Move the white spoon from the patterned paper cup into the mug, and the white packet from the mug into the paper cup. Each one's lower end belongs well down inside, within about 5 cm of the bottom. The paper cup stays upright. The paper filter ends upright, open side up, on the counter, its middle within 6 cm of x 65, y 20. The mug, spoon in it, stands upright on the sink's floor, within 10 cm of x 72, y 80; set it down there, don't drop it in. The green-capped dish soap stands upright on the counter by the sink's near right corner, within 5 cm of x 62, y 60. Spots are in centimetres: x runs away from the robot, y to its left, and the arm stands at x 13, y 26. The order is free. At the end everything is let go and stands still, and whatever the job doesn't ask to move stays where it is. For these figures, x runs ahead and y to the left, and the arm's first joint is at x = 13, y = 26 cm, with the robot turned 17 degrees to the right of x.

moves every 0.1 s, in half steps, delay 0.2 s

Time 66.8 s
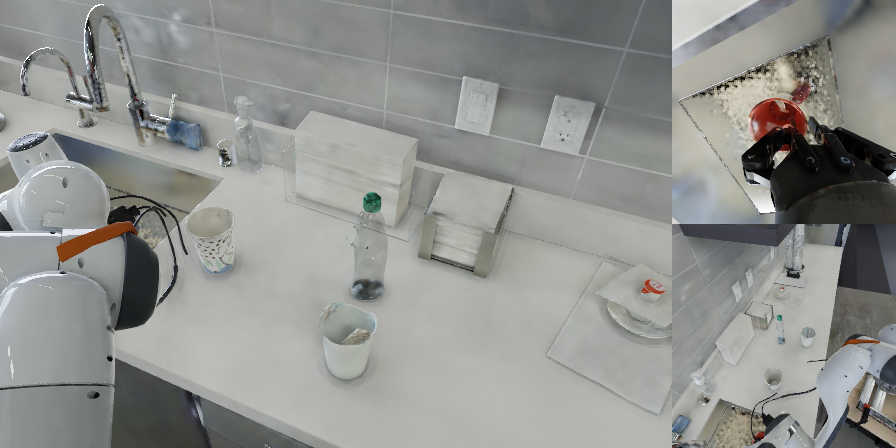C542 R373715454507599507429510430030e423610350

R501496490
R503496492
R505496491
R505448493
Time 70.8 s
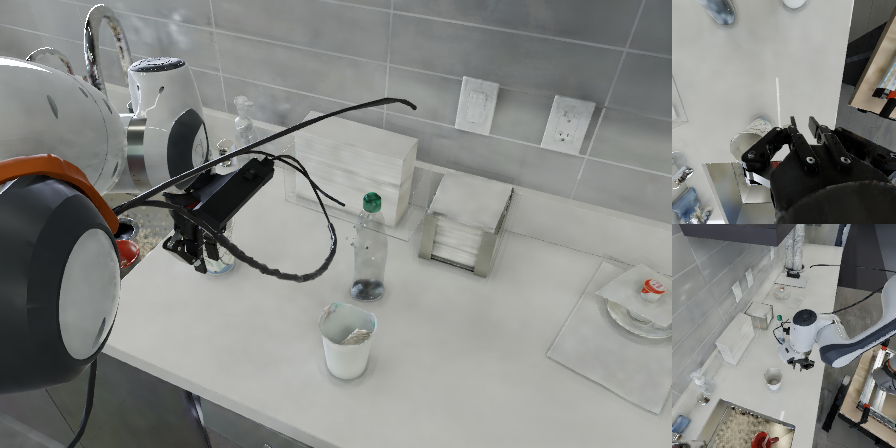C542 R449663408502600499455500411030e442553297

R574488478508492499500
R583488475508490499500
R570488483508494499500
R574490480508494499500
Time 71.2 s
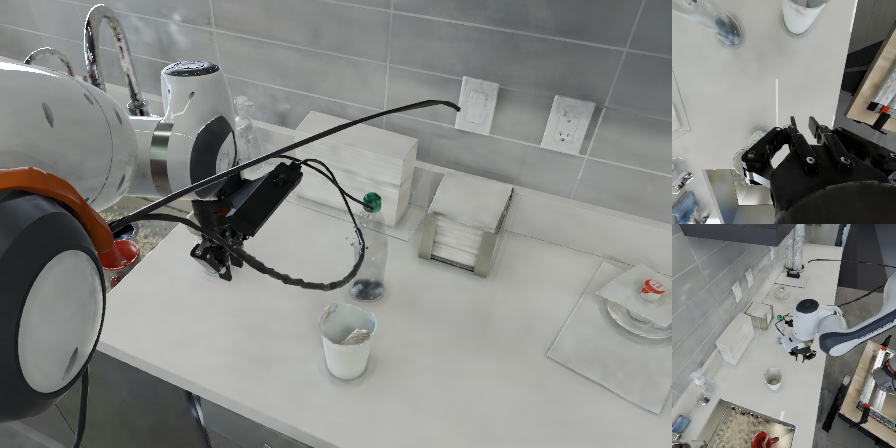C542 R460662403501600498459499409030e442552294

R576490480506492499500
R585490475506490499500
R570490481506492499500
R572490478506492499500
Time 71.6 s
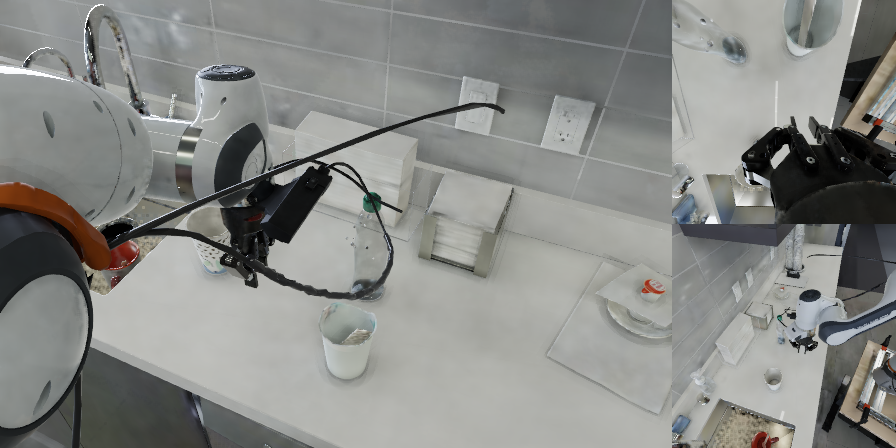C542 R471662398501600499462499407030e442552291

R573488476504492499500
R583488473504490497500
R570488479504492497500
R571488474504492499500
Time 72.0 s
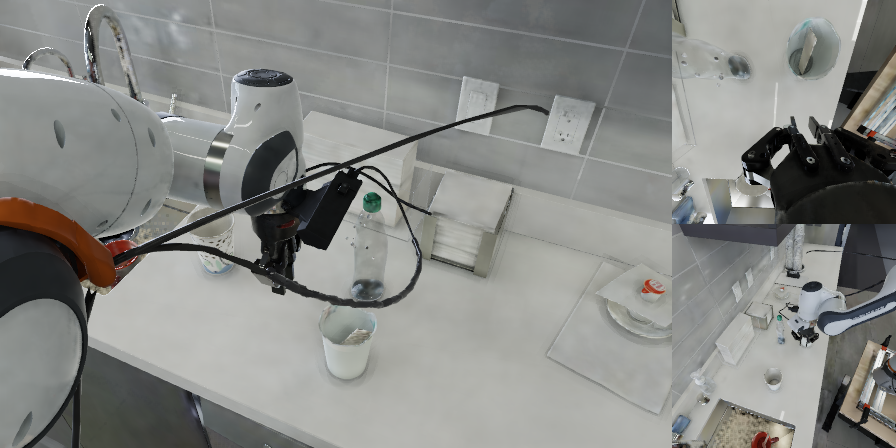C542 R482661394501600499466499406030e443551290

R573488472502492500500
R581488469502492500500
R569488475502494500500
R562488480502494500500
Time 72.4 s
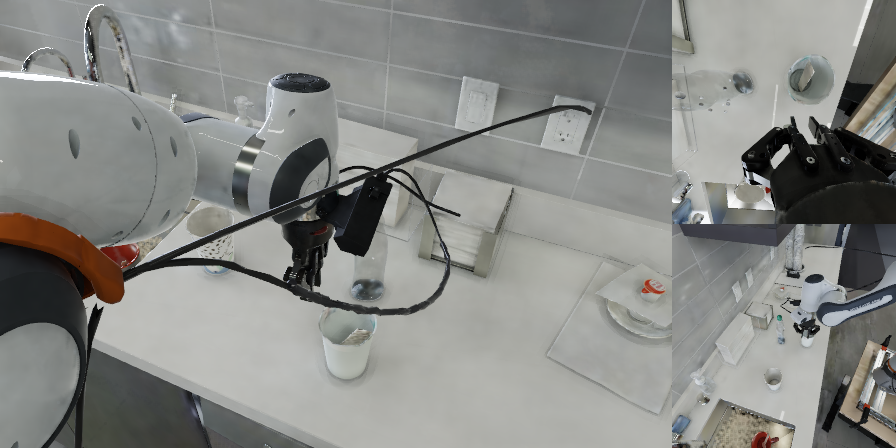C542 R493660389500600500470500405030e444551289

R552488485502494500500
R547488490502494500500
R543488492
R538488495500496500500
